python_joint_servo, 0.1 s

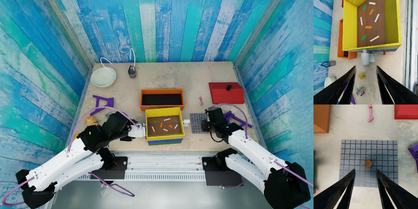R joints 20 53 22 -28 9 17, 220 -249 53, 52 3 -86, 2 -100 -2, 43. L joints -48 40 39 -48 -2 47, 154 145 164, 47 -46 -76, -87 -7 -49, 45. Camera -108 22 852, 49 3 -87, 1 -100 -2
right.servo_j([0.358, 0.932, 0.389, -0.497, 0.153, 0.298])
right.gripper.move(0.043)
left.servo_j([-0.841, 0.690, 0.679, -0.842, -0.043, 0.814])
left.gripper.move(0.045)

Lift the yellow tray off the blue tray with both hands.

right.servo_j([0.406, 0.831, 0.423, -0.606, 0.156, 0.151])
right.gripper.move(0.044)
left.servo_j([-0.840, 0.684, 0.679, -0.834, -0.041, 0.814])
left.gripper.move(0.044)
